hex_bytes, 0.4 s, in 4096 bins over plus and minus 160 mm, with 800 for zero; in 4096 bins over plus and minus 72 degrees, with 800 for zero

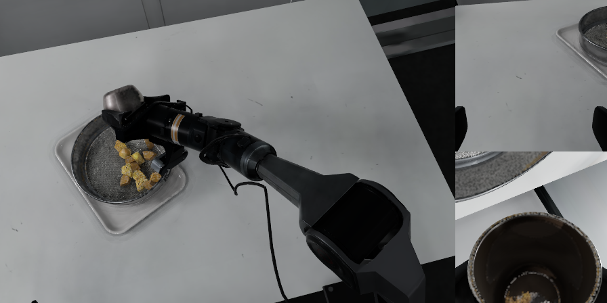R -187 614 332, -85 30 44, -53 -56 -64, 74. L -351 636 -23, -26 42 87, 97 8 25, 100. Camera 765, 0 93 38, 100 0 0

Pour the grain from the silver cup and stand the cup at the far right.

6B55C960B88F74CB61AAA800800800800800800000
